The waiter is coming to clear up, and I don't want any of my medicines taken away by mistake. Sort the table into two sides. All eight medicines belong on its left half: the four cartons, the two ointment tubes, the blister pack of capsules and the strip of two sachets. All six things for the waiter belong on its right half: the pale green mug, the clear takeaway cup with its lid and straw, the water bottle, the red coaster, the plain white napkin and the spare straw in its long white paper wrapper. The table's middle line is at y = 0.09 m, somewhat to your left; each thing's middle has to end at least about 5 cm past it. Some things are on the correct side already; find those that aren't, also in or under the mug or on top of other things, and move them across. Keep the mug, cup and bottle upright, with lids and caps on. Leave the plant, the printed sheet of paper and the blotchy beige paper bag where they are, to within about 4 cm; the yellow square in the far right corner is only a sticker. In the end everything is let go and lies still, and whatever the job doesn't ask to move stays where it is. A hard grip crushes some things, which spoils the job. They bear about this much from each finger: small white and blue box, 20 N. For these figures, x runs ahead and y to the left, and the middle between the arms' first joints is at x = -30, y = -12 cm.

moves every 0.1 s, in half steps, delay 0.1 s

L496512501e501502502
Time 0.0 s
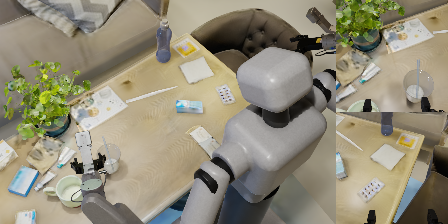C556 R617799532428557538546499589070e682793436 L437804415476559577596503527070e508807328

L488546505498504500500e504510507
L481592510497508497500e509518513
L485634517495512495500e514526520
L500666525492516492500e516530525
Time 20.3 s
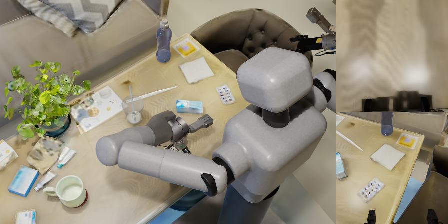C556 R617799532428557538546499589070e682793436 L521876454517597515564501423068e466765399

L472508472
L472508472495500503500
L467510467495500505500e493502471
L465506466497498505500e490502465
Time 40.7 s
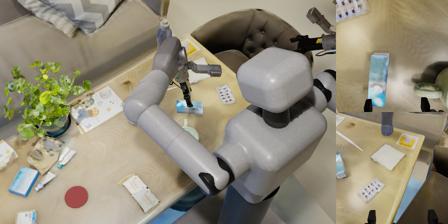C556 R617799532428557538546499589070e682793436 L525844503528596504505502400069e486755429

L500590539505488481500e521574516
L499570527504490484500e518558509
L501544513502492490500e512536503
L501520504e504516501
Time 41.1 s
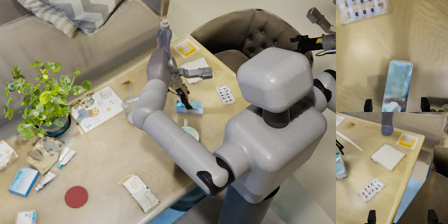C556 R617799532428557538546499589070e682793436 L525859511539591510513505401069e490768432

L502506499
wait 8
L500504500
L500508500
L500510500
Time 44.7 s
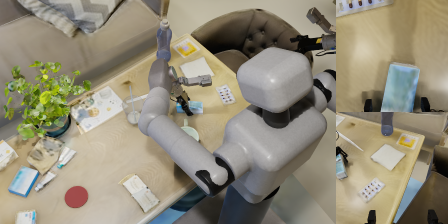C556 R617799532428557538546499589070e682793436 L526871511540591510515505401069e493777433

L500500500500500502493
L500500500500500502493
L500500500500502500486
L500498500500502500486
L498500500500500500486
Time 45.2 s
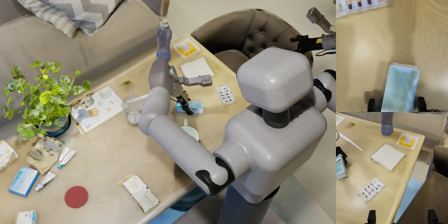C556 R617799532428557538546499589070e682793436 L527871511540591510514505401057e494777433

L498500500500500500486
L500500500500500500486
L500500500500500500486
L500500500500500500486
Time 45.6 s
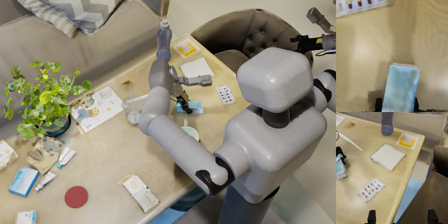C556 R617799532428557538546499589070e682793436 L527871511540591510514505401039e494777433

L500500500500500500486
L500500500500500500486
L500500500500500500486
L500500500500500500493
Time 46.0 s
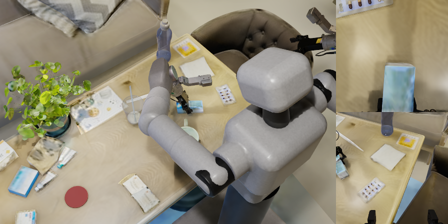C556 R617799532428557538546499589070e682793436 L527870511540591510514505401035e494777433

L500500500500500500493
L497470495498502501493
L495440488
L481416477500506500490
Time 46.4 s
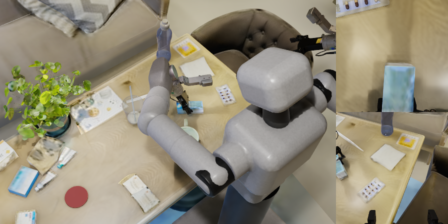C556 R617799532428557538546499589070e682793436 L526868510540591508513503401035e492775432

L472408464502508500490
L464406456502508500490
L466406454502508499490
L466408454502508499490
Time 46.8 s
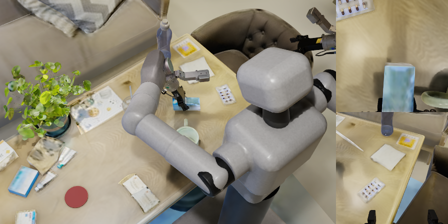C556 R617799532428557538546499589070e682793436 L521851502540591506508503400034e481763425

L466408456502508500490
L466406456502510500490e473424454
L466406454502510500490e479422453
L465422460501508502490
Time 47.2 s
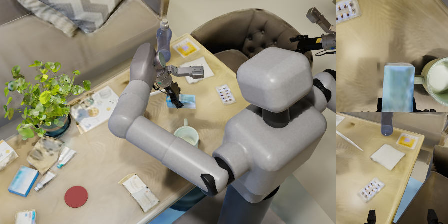C556 R617799532428557538546499589070e682793436 L515833492541591504501504400034e474752416

L472434466
L486462482
L495484497e503478495
L502496500e505486503
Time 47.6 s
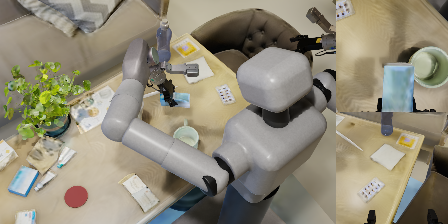C556 R617799532428557538546499589070e682793436 L510823487541591503499504400034e472744409

hold
hold
hold
L490502498e499502498
L459514492504502501490e488508482
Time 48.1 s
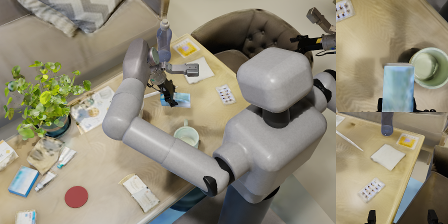C556 R617799532428557538546499589070e682793436 L510823487541591503499504400034e472743408

L414532482510500502490e477518461
L374554462511498505490e466528438
L350572433511498505490e463536418
L339586401507498504490e464542404
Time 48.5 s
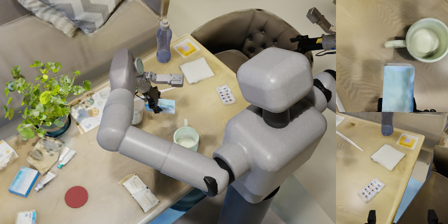C556 R617799532428557538546499589070e682793436 L492830482538592509496512401034e467746400

L337598364503498505490e470544391
L351602330499500504490e478542383
L376602299496502501490e490538378
L407596282493502496490e501534381
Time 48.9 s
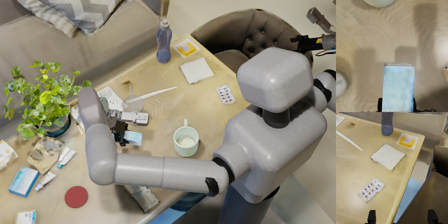C556 R617799532428557538546499589070e682793436 L461848454534593511492515401034e462754379

L438584274487502493490e510530387
L464570284486502490490e517524401
L487552315488502491490e519516418
L500536355490500491490e518510438
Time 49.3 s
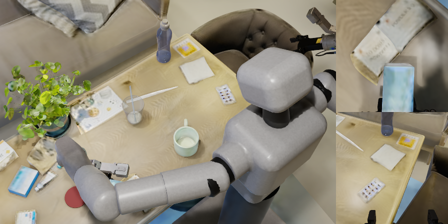C556 R617799532428557538546499589070e682793436 L449863411538592503488508401034e464760359

L506520413496500493490e512506462
L503508464e506502485
L501502490
hold
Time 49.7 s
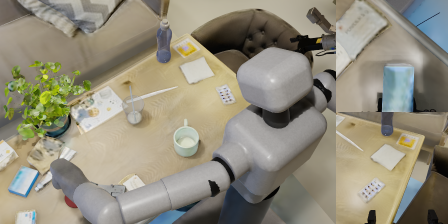C556 R617799532428557538546499589070e682793436 L450867396542591500488505401034e466761351

hold
hold
L500504500
L500508500
L500510498
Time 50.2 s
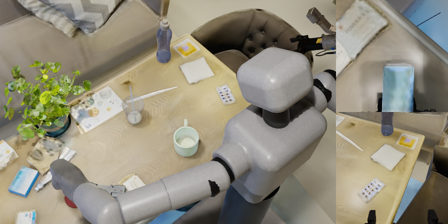C556 R617799532428557538546499589070e682793436 L449867396542591500488506401034e466761351

L501512496
L501512496
L501512496498500501490
L503510497
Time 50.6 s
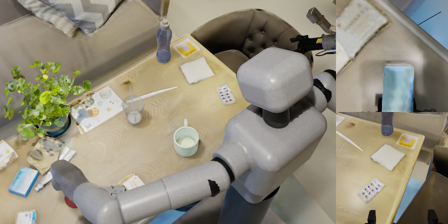C556 R617799532428557538546499589070e682793436 L449869396541591500488505401034e465762352

L502510499
L504508499
L503504497
L500500500
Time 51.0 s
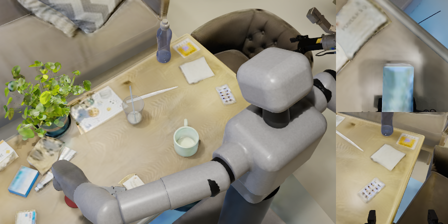C556 R617799532428557538546499589070e682793436 L449870396541591500488505401034e465762353

hold
hold
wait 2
L500500498500500500524
L500500498500500500524
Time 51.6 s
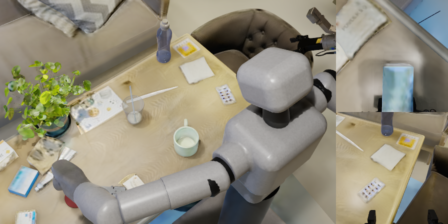C556 R617799532428557538546499589070e682793436 L449870396541591499488505401036e465762353

L500500500500500500518
hold
hold
hold
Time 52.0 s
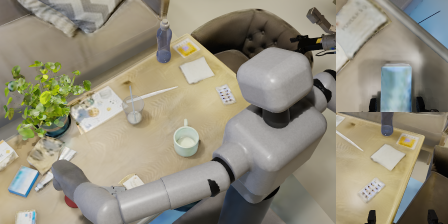C556 R617799532428557538546499589070e682793436 L449870396541591499488505401056e465761353

hold
L490470499500498502500
L477440500497496505500
L462428511499490510500
L459432514501486513500
L473460510502490509500
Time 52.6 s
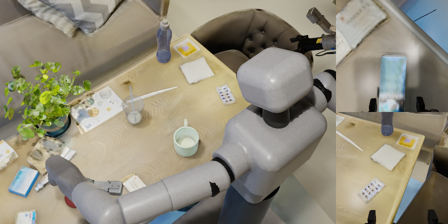C556 R617799532428557538546499589070e682793436 L445860395537593498493501400056e467759349

L489484510
L499498504
L499498504
L499498504
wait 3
L491502504498496501500e499500506
L465510510496484509500e494504515
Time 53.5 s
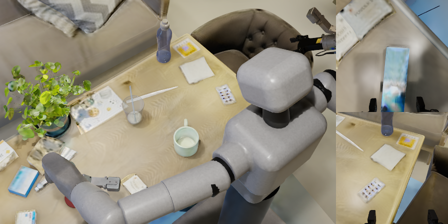C556 R617799532428557538546499589070e682793436 L442857397535594500496502400056e467758348

L432520516491472518500e489508526
L407528518487460526500e486514538
L394534520488454530500e485520544
L389536515490452532500e486526546
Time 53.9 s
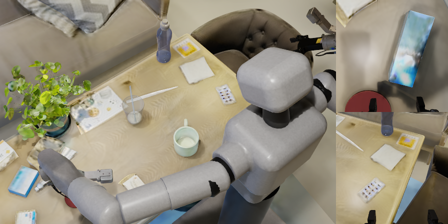C556 R617799532428557538546499589070e682793436 L426860400520598501520497402056e465760353

L396538511490454531500e489530545
L410536504491458529500e492532541
L434530500493468521500e496528532
L462520496495480511500e497518520
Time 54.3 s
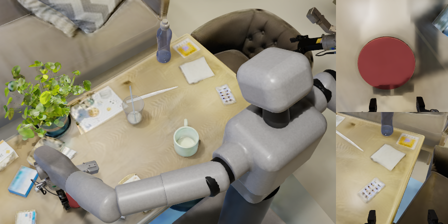C556 R617799532428557538546499589070e682793436 L406867403498600498550499413056e463765361

L484510496499492506500e500508508
L497506497
L501502496
L501502496
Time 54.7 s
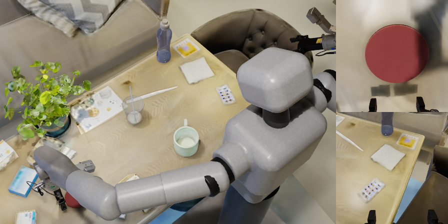C556 R617799532428557538546499589070e682793436 L403868403494600497555501416056e463767363

L501502496
L501502496
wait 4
L500504500
L500508500
L500510498
L502510499
L502510500
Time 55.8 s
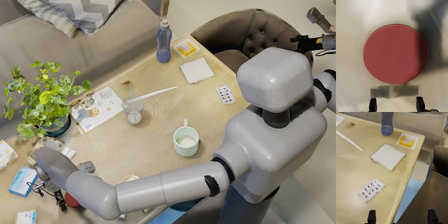C556 R617799532428557538546499589070e682793436 L403870402494600497555501416056e463767363

L502510500
L502510500
L502512500
L502512500
